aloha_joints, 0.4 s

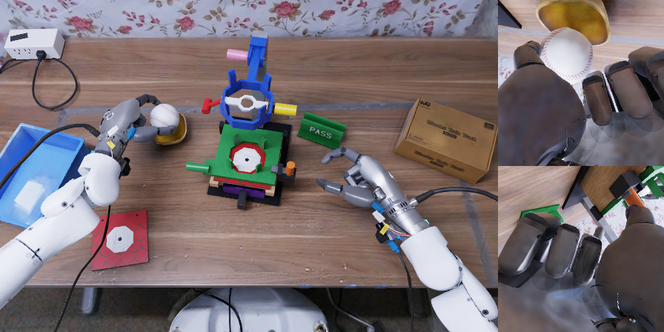R joints -76 -38 -4 -104 -2 12 4, 506 -170 129, 29 85 -44, -93 36 7, 38, tips -49 -136 236, -47 -185 236, -19 -143 134, -1 -140 129, 18 -149 122. L joints 25 49 56 -87 -5 19 18, 686 191 81, 34 -53 -78, 85 53 1, 65, tips -67 128 229, -69 209 228, -29 149 127, -8 150 123, 8 157 114. Camera 149 -4 863, 46 -1 -89, -4 -100 -1
[0.432, 0.860, 0.983, -1.525, -0.085, 0.338, 0.314, 0.69, -0.067, 0.128, 0.229, -0.069, 0.209, 0.228, -0.029, 0.149, 0.127, -0.008, 0.150, 0.123, 0.008, 0.157, 0.114, -1.320, -0.658, -0.078, -1.823, -0.027, 0.208, 0.065, 0.40, -0.049, -0.136, 0.236, -0.047, -0.185, 0.236, -0.019, -0.143, 0.134, -0.001, -0.140, 0.129, 0.018, -0.149, 0.122]

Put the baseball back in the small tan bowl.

[0.431, 0.828, 0.995, -1.453, -0.071, 0.292, 0.322, 0.53, -0.067, 0.128, 0.229, -0.069, 0.209, 0.228, -0.029, 0.149, 0.127, -0.008, 0.150, 0.123, 0.008, 0.157, 0.114, -1.320, -0.658, -0.078, -1.823, -0.027, 0.208, 0.065, 0.42, -0.049, -0.137, 0.236, -0.047, -0.184, 0.236, -0.019, -0.143, 0.134, -0.001, -0.140, 0.129, 0.018, -0.149, 0.122]
